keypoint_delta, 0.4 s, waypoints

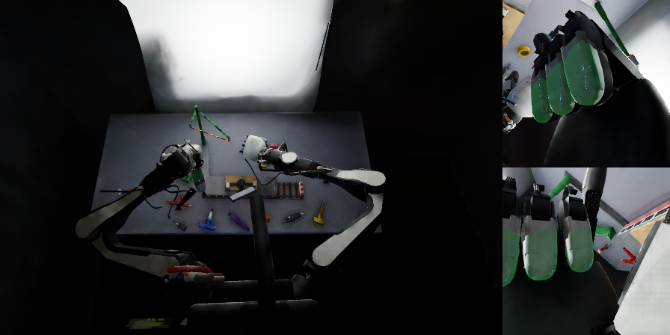R 65 1102 622, -2 100 2, 84 3 -54, 60, tips 28 110 70, 33 27 79, 15 70 -3, 30 67 -19, 44 66 -31. L -158 949 448, 22 92 -32, -19 36 91, 84, tips 3 -131 86, 3 -22 91, 16 -80 19, 36 -79 13, 54 -79 7. Camera 1203, 2 89 46, 100 -2 0

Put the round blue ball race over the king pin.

R437561582494502491517498502t500500500i500500500 L500500500499501505501498496t500501500i500499500
